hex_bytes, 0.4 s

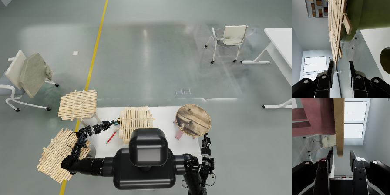R 517 1181 362, 23 1 97, 0 -100 1, 33. L -269 1163 461, 83 21 52, -18 98 -12, 28. Camera 1431, 1 85 52, 100 -2 0

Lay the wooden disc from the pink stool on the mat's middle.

8607FA85D7FA7FE7F4FFF800800800800800800B01
